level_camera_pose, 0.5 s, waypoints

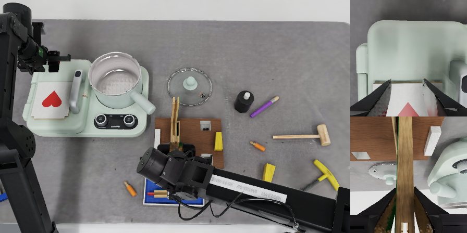R 18 699 257, -1 71 71, -100 -2 0, 18. L -357 699 492, -1 96 27, 100 0 2, 33. Camera 849, 2 90 44, 100 -3 0
R504675314499571571400498500018 L411675373499596527600500502033

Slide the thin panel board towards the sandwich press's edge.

R505676314500571570400501500000
